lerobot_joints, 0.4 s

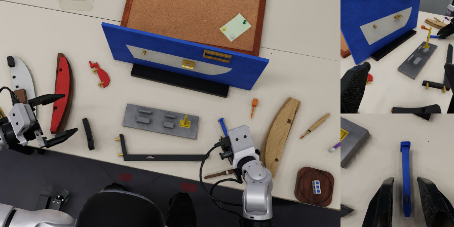R joints -8 -33 0 -21 15 53 30, 295 -166 20, 65 40 -65, 52 -86 -1, 27. L joints -20 103 -69 -2 -93 -51 -52, 246 216 160, 59 -78 -20, -80 -60 0, 81. Camera 82 -54 940, 26 5 -96, 20 -98 0
{"right_j1.pos": -8.2, "right_j2.pos": -33.5, "right_j3.pos": -0.2, "right_j4.pos": -21.2, "right_j5.pos": 15.4, "right_j6.pos": 53.3, "right_j7.pos": 30.1, "right_grip.pos": 33, "left_j1.pos": -19.9, "left_j2.pos": 103.2, "left_j3.pos": -69.2, "left_j4.pos": -2.4, "left_j5.pos": -92.8, "left_j6.pos": -51.3, "left_j7.pos": -51.8, "left_grip.pos": 99}

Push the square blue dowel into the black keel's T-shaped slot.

{"right_j1.pos": -10.4, "right_j2.pos": -31.9, "right_j3.pos": 1.9, "right_j4.pos": -17.3, "right_j5.pos": 14.0, "right_j6.pos": 50.9, "right_j7.pos": 29.1, "right_grip.pos": 35, "left_j1.pos": -19.9, "left_j2.pos": 103.2, "left_j3.pos": -69.2, "left_j4.pos": -2.4, "left_j5.pos": -92.8, "left_j6.pos": -51.3, "left_j7.pos": -51.8, "left_grip.pos": 100}
